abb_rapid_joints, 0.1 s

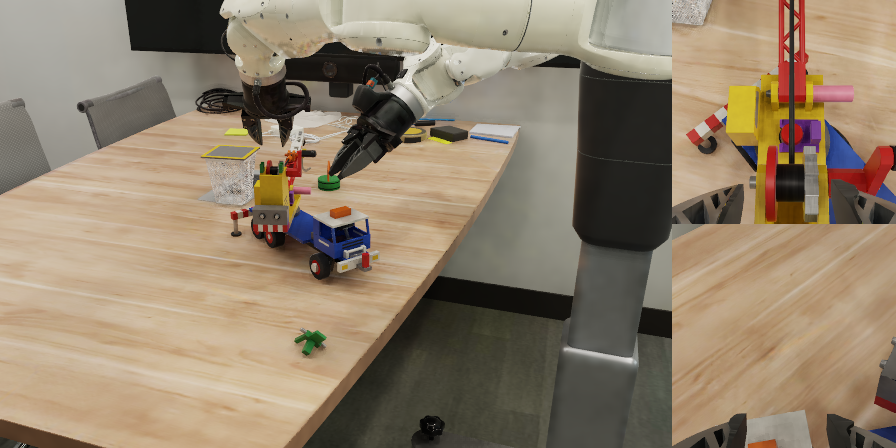R joints -28 -40 7 -118 83 27 -21, 424 34 179, 48 65 -59, 75 -65 -12, 28. L joints -6 -67 16 -61 -60 37 -47, 568 7 217, 15 -49 -86, -96 -28 -1, 36. Camera 47 1043 529, 33 -86 -38, -93 -36 -1
T_ROB_R: MoveAbsJ [-28.3,-40.4,6.9,-117.8,83.5,26.8,-20.6], vmax, fine, tool0;
T_ROB_R: g_MoveTo 28.0;
T_ROB_L: MoveAbsJ [-5.9,-66.9,15.5,-60.7,-60.2,36.7,-47.0], vmax, fine, tool0;
T_ROB_L: g_MoveTo 35.7;

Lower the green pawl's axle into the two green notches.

T_ROB_R: MoveAbsJ [-28.4,-46.8,2.2,-115.8,68.6,27.7,-15.4], vmax, fine, tool0;
T_ROB_R: g_MoveTo 34.4;
T_ROB_L: MoveAbsJ [-5.8,-66.9,15.5,-60.7,-60.3,36.6,-47.1], vmax, fine, tool0;
T_ROB_L: g_MoveTo 34.8;
